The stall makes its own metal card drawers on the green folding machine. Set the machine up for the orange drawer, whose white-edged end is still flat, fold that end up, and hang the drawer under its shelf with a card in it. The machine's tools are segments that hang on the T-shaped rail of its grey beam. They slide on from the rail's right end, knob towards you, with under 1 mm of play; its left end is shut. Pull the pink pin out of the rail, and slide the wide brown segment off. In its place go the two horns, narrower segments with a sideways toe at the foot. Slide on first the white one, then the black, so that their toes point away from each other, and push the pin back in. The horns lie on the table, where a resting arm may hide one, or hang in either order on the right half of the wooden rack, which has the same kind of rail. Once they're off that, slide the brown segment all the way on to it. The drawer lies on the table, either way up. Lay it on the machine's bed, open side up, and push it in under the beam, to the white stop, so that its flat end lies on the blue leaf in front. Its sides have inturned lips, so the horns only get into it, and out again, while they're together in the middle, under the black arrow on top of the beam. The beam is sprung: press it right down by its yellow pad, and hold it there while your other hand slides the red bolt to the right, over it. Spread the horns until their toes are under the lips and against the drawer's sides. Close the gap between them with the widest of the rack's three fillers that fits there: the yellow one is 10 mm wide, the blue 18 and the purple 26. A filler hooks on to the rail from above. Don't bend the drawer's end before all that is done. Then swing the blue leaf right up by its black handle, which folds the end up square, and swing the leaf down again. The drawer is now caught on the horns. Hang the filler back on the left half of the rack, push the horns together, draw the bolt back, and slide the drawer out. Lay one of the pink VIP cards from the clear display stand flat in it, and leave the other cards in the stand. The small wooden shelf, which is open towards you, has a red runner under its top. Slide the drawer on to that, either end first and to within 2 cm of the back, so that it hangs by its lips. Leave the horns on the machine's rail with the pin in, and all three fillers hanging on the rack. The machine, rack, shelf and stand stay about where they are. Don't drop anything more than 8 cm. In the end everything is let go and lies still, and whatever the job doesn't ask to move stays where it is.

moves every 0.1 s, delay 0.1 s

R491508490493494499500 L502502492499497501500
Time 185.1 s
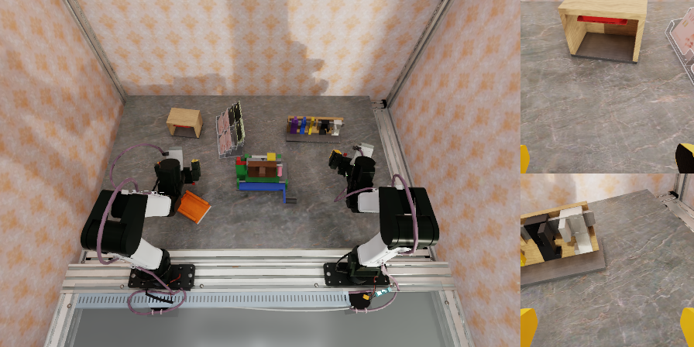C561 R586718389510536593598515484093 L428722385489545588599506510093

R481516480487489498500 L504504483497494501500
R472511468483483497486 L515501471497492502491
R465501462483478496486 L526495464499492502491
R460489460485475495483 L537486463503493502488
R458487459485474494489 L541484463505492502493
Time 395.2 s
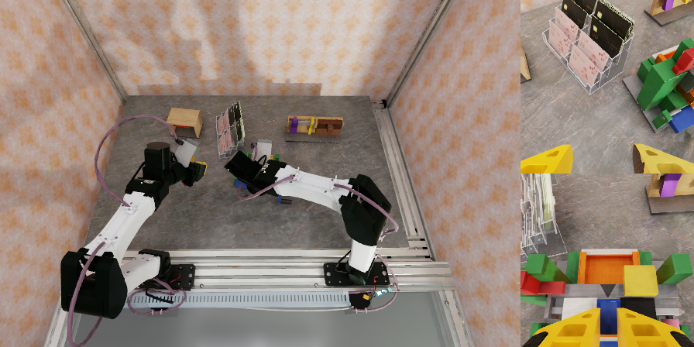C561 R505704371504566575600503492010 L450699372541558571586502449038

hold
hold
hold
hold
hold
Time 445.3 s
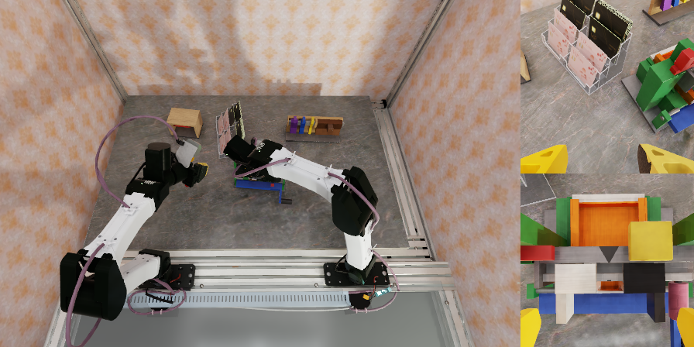C561 R504708366503589545600502491089 L451698371541558571586503449044

R499503502
R499507504
R500510505
R500512506
R500514505
R497513507
R495512506502498501495
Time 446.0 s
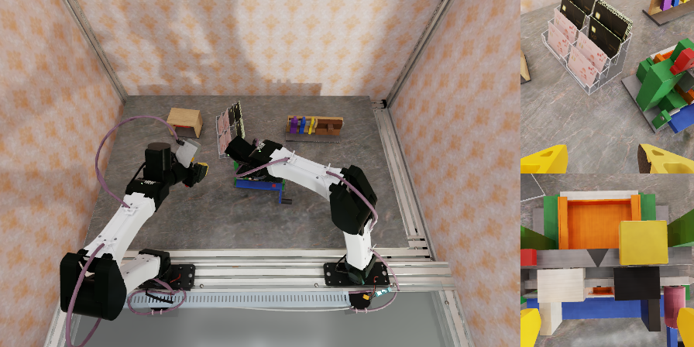C561 R506711367504590544599500490089 L451698371541558571586503449044

R497513505501498501495
R496511505501498501494
R497510504
R497509504502498501494
R498509503502498500494
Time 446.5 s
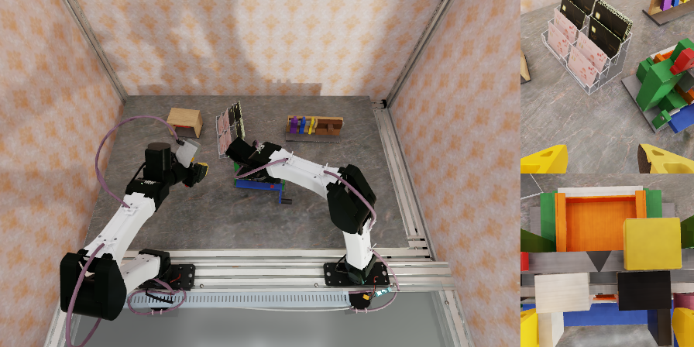C561 R505714368504590544599501489080 L451698371541558571586503449044

R498508503502498500494
R498507503501498500494
R499507503501498499494
R499508503501498499494
R499508502501498499494
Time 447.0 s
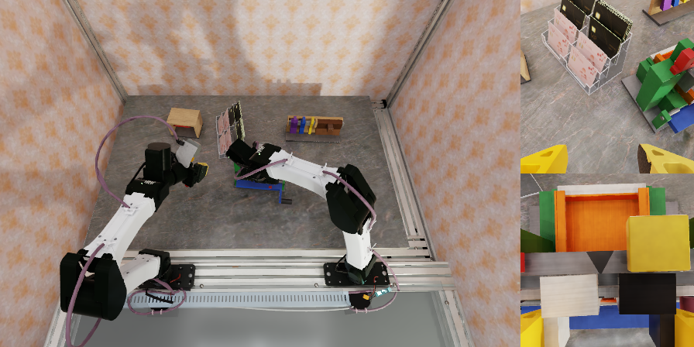C561 R505715368504590544599501489069 L451698371541558571586503449044

R499509502501498499494
R498507502501498500494
R498507503501498500494
R498506503
R497505503
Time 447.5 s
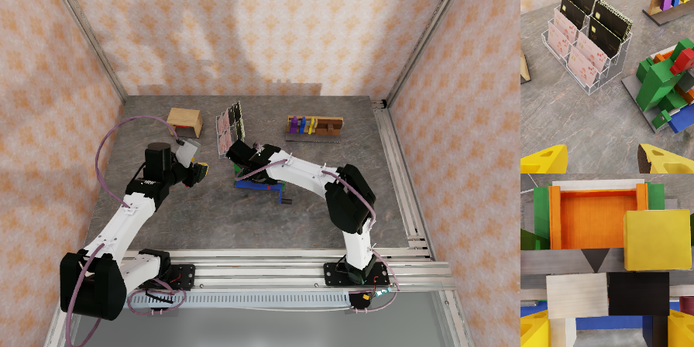C561 R506716367504590543599500489060 L451698371541558571586503449044

R497505503
R497505503
R497505503
R497505503
R497505503
R497505503
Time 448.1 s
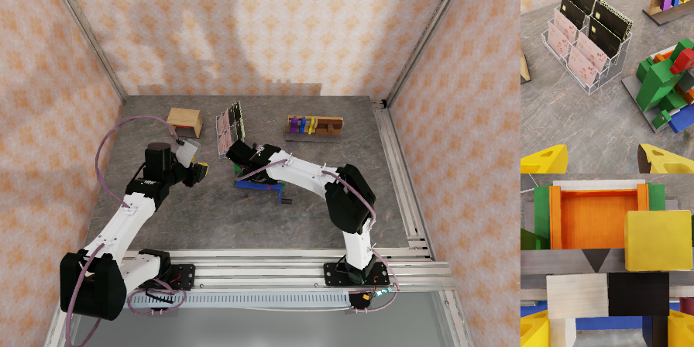C561 R506716368504590543600500490060 L451698371541558571586503449044

R497505503
R497505503
R497505503
R496504503502499501504
R496503504
R498500502501499500507
R502498500500499498505
R504495498499499497509
R506492497499500497507
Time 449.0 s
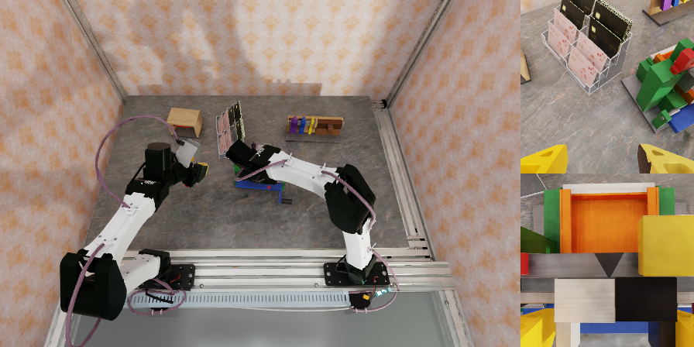C561 R504716368501589545600503491070 L451698371541558571586503449044

R505491498499500496506
R505491497499500495500
R503491497499500496500
R501490498500500496500
R498492500501500498500
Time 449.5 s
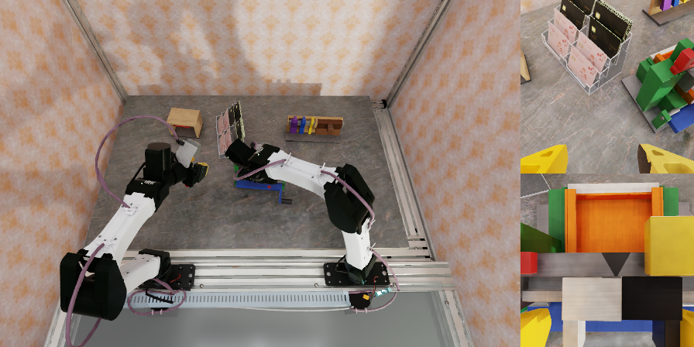C561 R503716368502590544600502492076 L451698371541558571586503449044

R496493501502500500500
R497493502
R497495501502500500495
R498497500502500499495
R498498500502500499494
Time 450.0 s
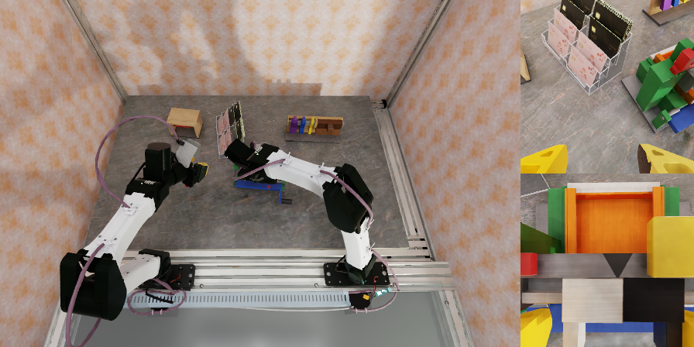C561 R503717368502590543600502492072 L451698371541558571586503449044

R498498500
R498498500502500500495
R498499500
R498499500502500500495
R497499501
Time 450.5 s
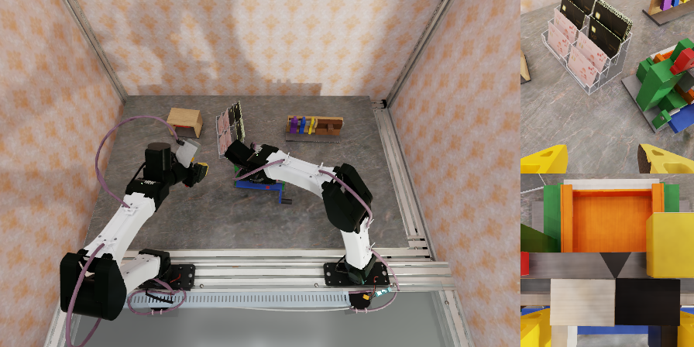C561 R504718368503590543600501492064 L451698371541558571586503449044

R497499501502500500494
R497499501
R497499501
R497499501
R497499501
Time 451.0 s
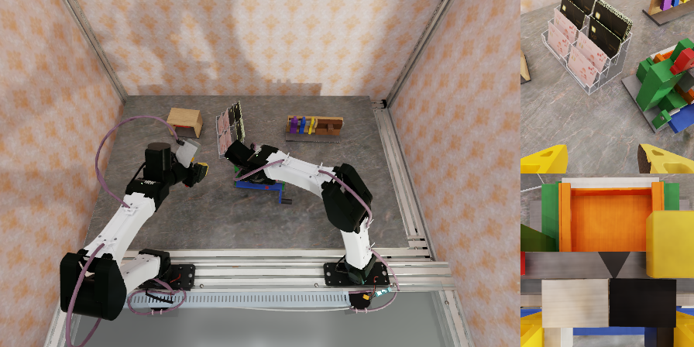C561 R504718368503590543600501492060 L451698371541558571586503449044

R497499501
R497499500
R497499501
R498499502
R499499502
R499499502
R499499502
R499499502
R499499502
R499499501
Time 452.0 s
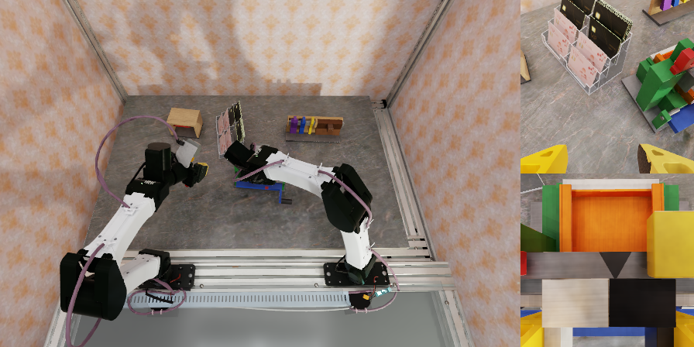C561 R504718368504590544600500492060 L451698371541558571586503449044

R499499501
R499499501
R499497501501500501504
R500495501
R502493499500500500507
R505491496
R506487495498500499508
R507484494498500498506
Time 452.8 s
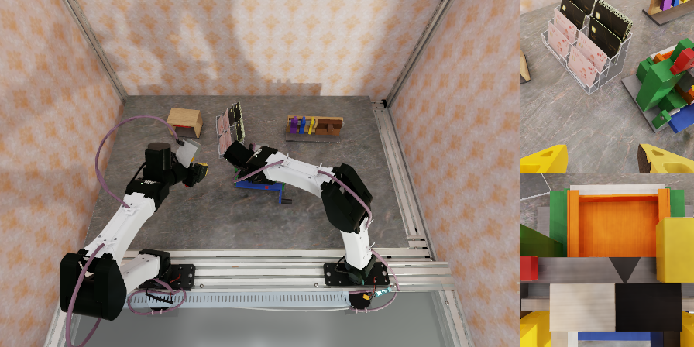C561 R502718369502589546600502492070 L451698371541558571586503449044

R508482494498500498507
R509480496
R512480496
R514480496498501499500
R511483498499501500500
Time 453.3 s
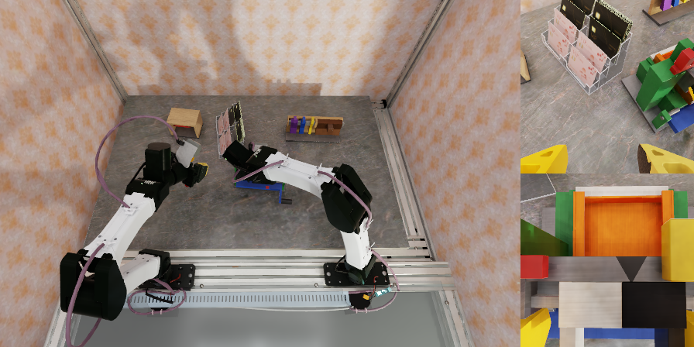C561 R502717369501589546600503492076 L451698371541558571586503449044

R509485500500501501500
R509487499500501501495
R510490499499501500495
R510490499499501500494
R509490499499501500494
R509492499499501500494
R508492499
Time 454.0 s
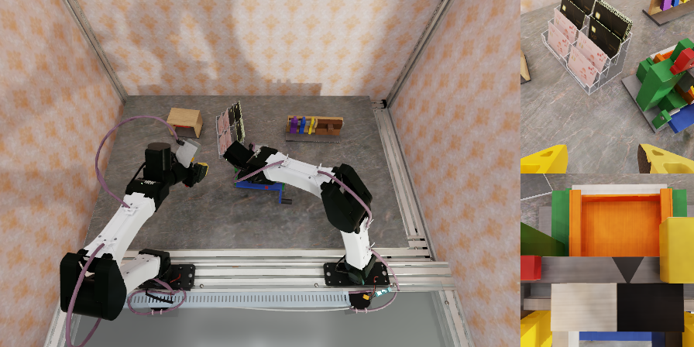C561 R503718369502589546600502492066 L451698371541558571586503449044

R507492498499501500495
R507493498
R507495498499501500495
R507497497498500499500
R506496497
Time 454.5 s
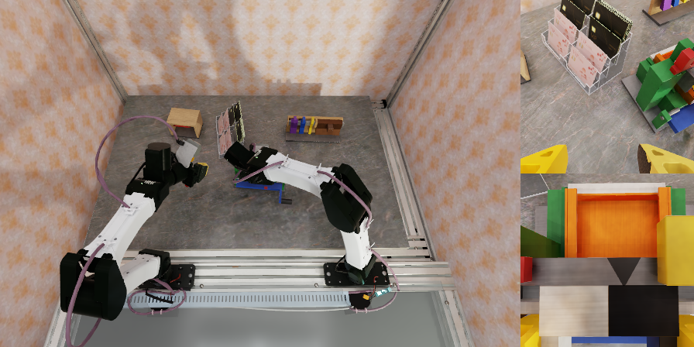C561 R503719369502589546600502492060 L451698371541558571586503449044

R506495497
R506495497
R506496497
R506496497
R506496497
R506496497
R506496497
R506496497
R505496498
R505496498
R504496498
R504496498
R504496498
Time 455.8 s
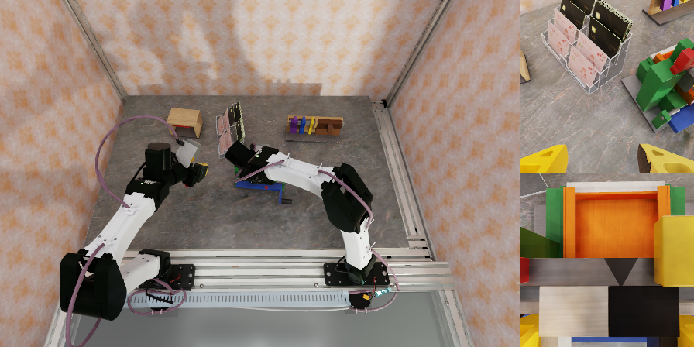C561 R503719369501589545600503492060 L451698371541558571586503449044

R503496499
R503496499
R503497499
R502497499
R502497499
R502497499
R502497499
R502497499
R502497499
R502497499
R502497499
R502497499
R501497500
R501497500
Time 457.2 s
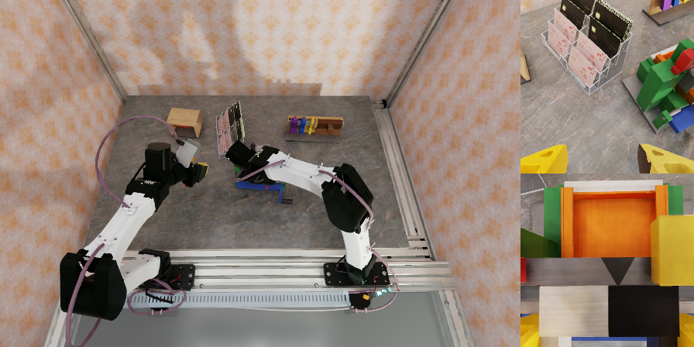C561 R504719369502590544600502492060 L451698371541558571586503449044

R501497500
R501498501
R500498501
R500498501
R500498501
R500498501
R500498501
R500498501
R501498501
R502497501
R502497501501501501500
R503497501
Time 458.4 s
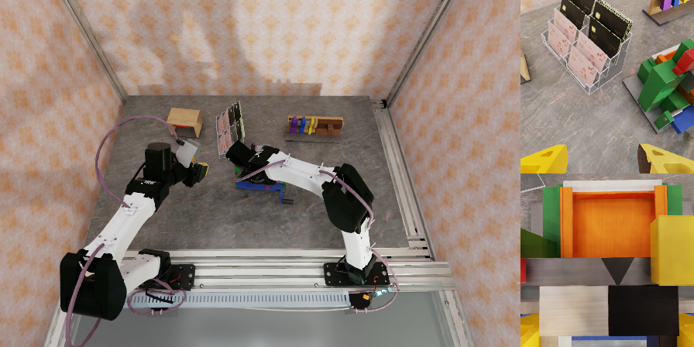C561 R504718368502590544600501492060 L451698371541558571586503449044

R503498501
R504498501
R502498502
R501498503
R500498504
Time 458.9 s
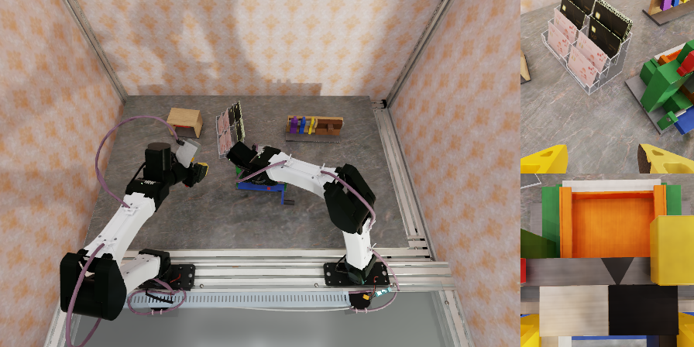C561 R505718368503590543600501492060 L451698371541558571586503449044

R500498504
R500498504
R500498504
R499498504
R498498504
R498498504
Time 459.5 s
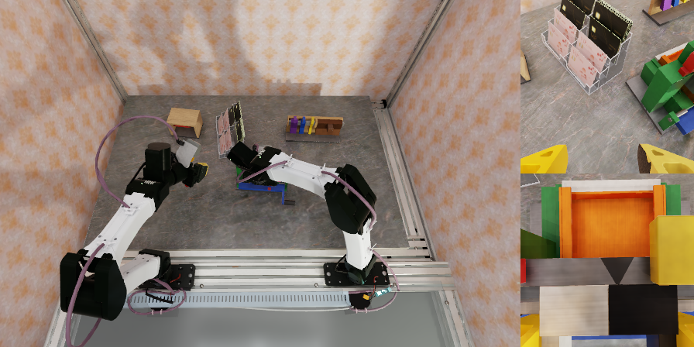C561 R506718367503590543600501493060 L451698371541558571586503449044

R498498504
R498498504
R498499504
R498499504
R498499504502501501507
R498499504502501501507
R498501503
R494511502
R493516501
R493516501
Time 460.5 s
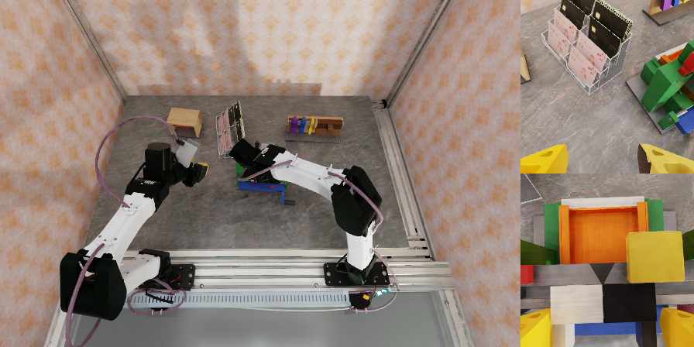C561 R507714368503588547600502491066 L451698371541558571586503449044

R493513501
R493511501
R496505499498499500510
R499498497499499501510
R501489492499500498507
R502481487498501496500
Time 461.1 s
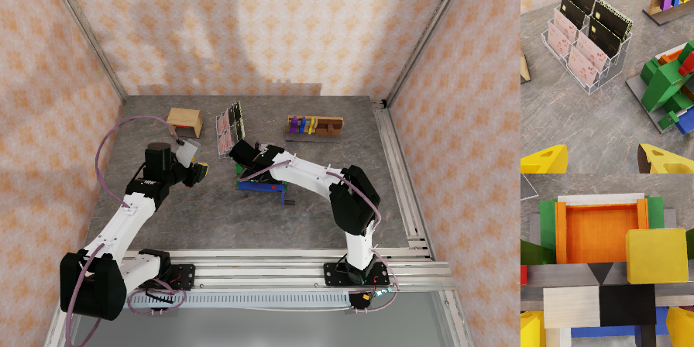C561 R507715368504589546600501490076 L451698371541558571586503449044

R500473487507502496500
R498469487515502497500
R495472479524501499488
R489471471531500503488
R486477471534499504484
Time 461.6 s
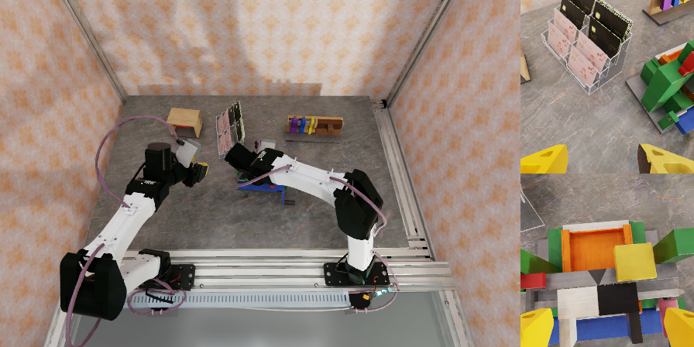C561 R508706365509576564599500485066 L451698371541558571586503449044

R484482475535499505490
R484496481533499502485
R483505484531498500490
R483511489527498499488
R482519493522497497493
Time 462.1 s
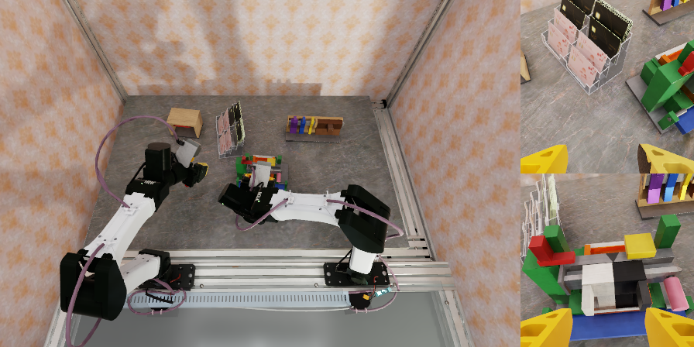C561 R503707359508540591599508488042 L451698371541558571586503449044

R487527498514496493494
R492529500507496491500
R495523501500494492500
R496519501496494493500
R497517498495494493500
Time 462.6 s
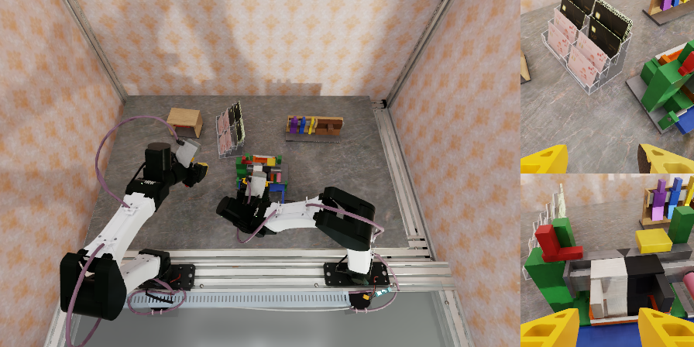C561 R501712361509529595599507488038 L451698371541558571586503449044

R497517495494494493500
R496518492494493492500
R496519491493493492500
R496519491493493492500
R496519491493493493500
